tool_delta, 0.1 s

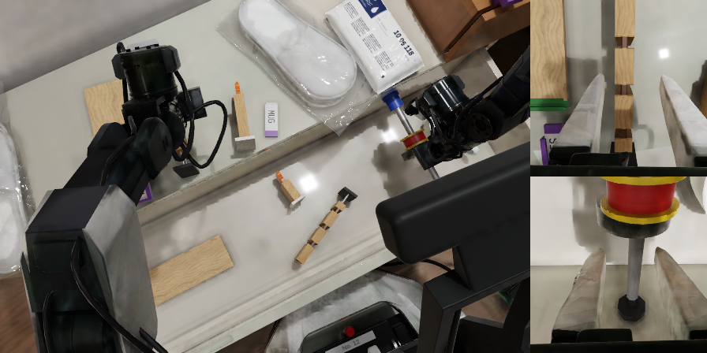R 335 840 200, -1 100 -3, 89 2 45, 39. L -159 654 244, -14 86 48, 96 0 27, 44. Camera 762, 0 98 19, 100 0 0

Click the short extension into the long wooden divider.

R512487467499508500501 L500500500500500500499
